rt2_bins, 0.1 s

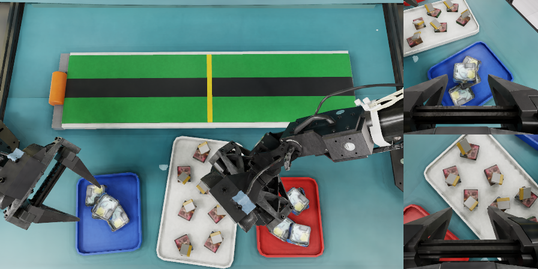R -80 -48 56, -35 40 -85, 76 65 0, 50. L -77 210 78, -38 -70 -60, -88 47 1, 60. Camera -133 0 685, 28 0 -96, 0 -100 0

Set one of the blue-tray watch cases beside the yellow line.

0 128 128 126 128 128 128 58 128 128 127 128 128 128 23
